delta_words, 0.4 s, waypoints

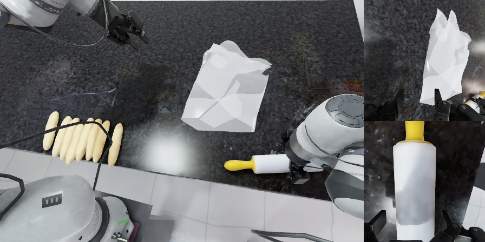R 245 689 169, 0 100 0, 1 0 -100, 87. L -201 493 541, 56 82 -8, 81 -57 -12, 50. Camera 717, -11 89 44, 99 13 0

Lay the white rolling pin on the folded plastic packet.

R left 1 tipaway 0 close 60 L right 0 open 1
